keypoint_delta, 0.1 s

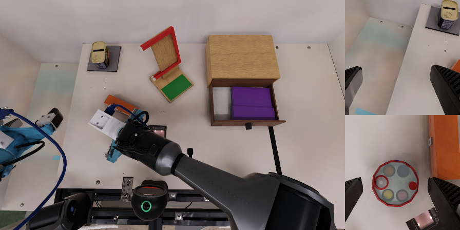R -168 530 90, -38 90 20, 47 0 88, 89. L -391 428 115, -22 65 73, 96 0 29, 93. Camera 585, -1 96 28, 100 1 0

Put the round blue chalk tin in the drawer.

R500500500517500532482500467 L500500500504500501496500499
